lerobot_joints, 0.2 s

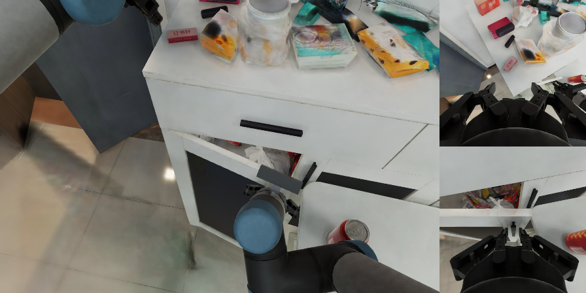R joints -158 -72 133 -183 -112 30, 470 -71 369, 59 -16 -79, -25 -97 1, 28. L joints -194 -87 81 -111 -97 14, 617 257 739, 41 -23 -88, -50 -87 0, 85. Camera 153 3 1044, 54 12 -84, 22 -98 0
{"right_j1.pos": -158.0, "right_j2.pos": -72.1, "right_j3.pos": 133.5, "right_j4.pos": -183.2, "right_j5.pos": -111.5, "right_j6.pos": 30.4, "right_grip.pos": 33, "left_j1.pos": -194.3, "left_j2.pos": -87.4, "left_j3.pos": 81.1, "left_j4.pos": -110.8, "left_j5.pos": -97.2, "left_j6.pos": 14.1, "left_grip.pos": 100}

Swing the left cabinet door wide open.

{"right_j1.pos": -157.9, "right_j2.pos": -75.0, "right_j3.pos": 132.8, "right_j4.pos": -179.9, "right_j5.pos": -111.5, "right_j6.pos": 30.4, "right_grip.pos": 33, "left_j1.pos": -194.3, "left_j2.pos": -87.4, "left_j3.pos": 81.1, "left_j4.pos": -110.8, "left_j5.pos": -97.2, "left_j6.pos": 14.1, "left_grip.pos": 100}
